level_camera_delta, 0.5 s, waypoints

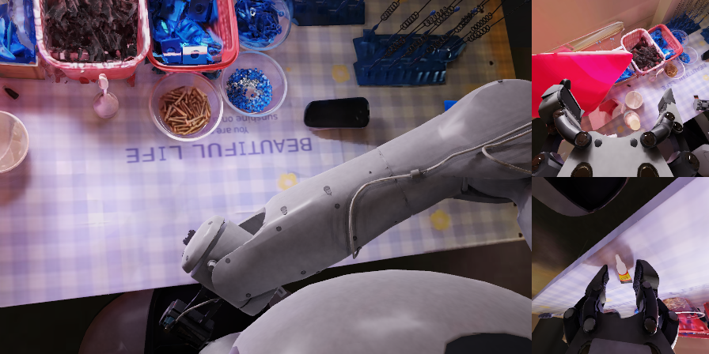R 129 835 31, 5 100 7, -86 0 52, 41. L -249 498 204, 29 57 77, 93 2 -36, 121. Camera 846, 25 95 18, 97 -25 0

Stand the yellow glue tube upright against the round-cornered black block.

R500500500500500500478
